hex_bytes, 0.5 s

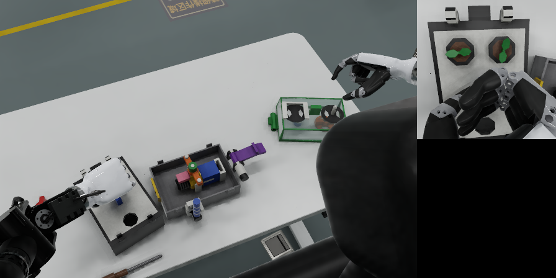R 303 725 633, -93 28 -23, -24 0 97, 53, tips -69 105 189, -74 179 204, -73 119 151, -92 124 140, -112 129 130. L -219 884 447, -1 99 14, 84 -7 55, 30, tips 49 111 185, 52 179 195, 53 126 143, 74 131 135, 94 134 126. Camera 968, 0 83 56, 100 0 0

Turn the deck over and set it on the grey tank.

80080080080080080064F8008008008008008008008008008008008008008008007EC7FC81C8067F77EAFFF8058637F77FF7767F1800800800800800800800800800
